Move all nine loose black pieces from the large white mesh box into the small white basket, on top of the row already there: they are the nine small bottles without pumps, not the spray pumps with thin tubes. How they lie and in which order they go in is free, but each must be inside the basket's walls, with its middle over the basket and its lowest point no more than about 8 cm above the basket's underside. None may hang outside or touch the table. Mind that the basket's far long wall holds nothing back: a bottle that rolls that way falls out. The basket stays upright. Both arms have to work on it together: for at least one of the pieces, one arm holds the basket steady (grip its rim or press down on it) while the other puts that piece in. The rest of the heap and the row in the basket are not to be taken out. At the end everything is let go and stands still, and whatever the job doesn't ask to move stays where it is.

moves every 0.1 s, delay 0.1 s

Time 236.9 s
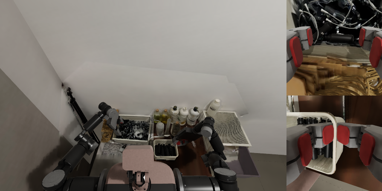C547 R560784377463593505593537498008e617731334 L439791420516598514487516402105e397701352

hold
hold
hold
hold
hold
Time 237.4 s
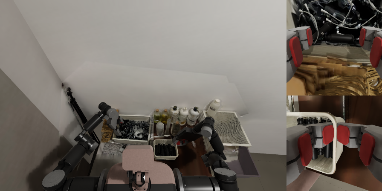C547 R560784377463593505593537498008e617731334 L439791420516598514487516402105e397701352

hold
hold
hold
hold
hold
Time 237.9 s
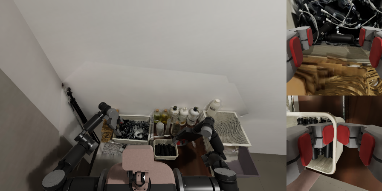C547 R560784377463593505593537498008e617731334 L439791420516598514487516402104e397701352

hold
hold
hold
hold
hold
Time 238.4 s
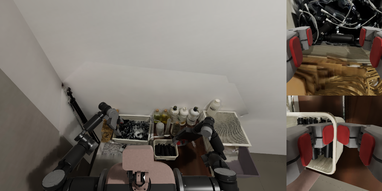C547 R560784377463593505593537498008e617731334 L439791420516598514487516402105e397701352

hold
hold
hold
hold
hold
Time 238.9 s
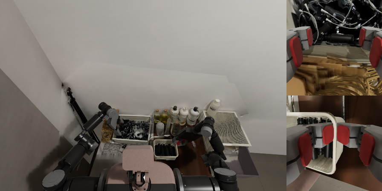C547 R560784377463593505593537498008e617731334 L439791420516598514487516402105e397701352

hold
hold
hold
hold
hold
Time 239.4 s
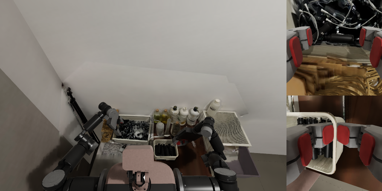C547 R560784377463593505593537498008e617731334 L439791420516598514487516402105e397701352

hold
hold
hold
hold
hold
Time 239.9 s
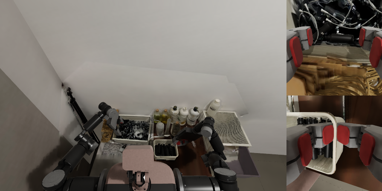C547 R560784377463593505593537498008e617731334 L439791420516598514487516402105e397701352

hold
hold
hold
hold
hold
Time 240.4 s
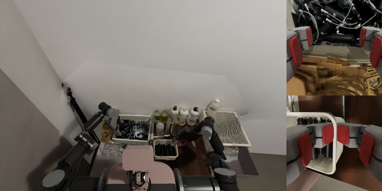C547 R560784377463593505593537498008e617731334 L439791420516598514487516402105e397701352

hold
hold
hold
hold
hold
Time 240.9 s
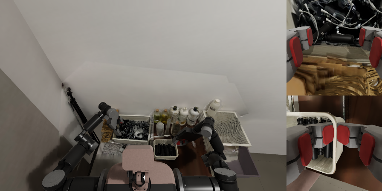C547 R560784377463593505593537498008e617731334 L439791420516598514487516402105e397701352

hold
hold
hold
hold
hold
